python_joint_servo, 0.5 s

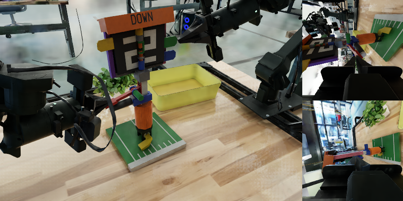R joints -8 48 38 -10 3 91, 57 -142 274, 19 92 -35, -8 -34 -94, 0. L joints -9 84 25 44 -33 87, 33 74 171, 40 -89 -23, -1 24 -97, 0. Camera -391 168 452, 75 -37 -55, -45 -89 0
right.servo_j([-0.147, 0.834, 0.663, -0.174, 0.056, 1.597])
right.gripper.move(0.000)
left.servo_j([-0.160, 1.468, 0.431, 0.772, -0.582, 1.518])
left.gripper.move(0.000)

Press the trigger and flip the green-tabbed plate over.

right.servo_j([-0.066, 0.960, 0.733, -0.142, 0.146, 1.626])
left.servo_j([-0.159, 1.469, 0.430, 0.771, -0.582, 1.518])
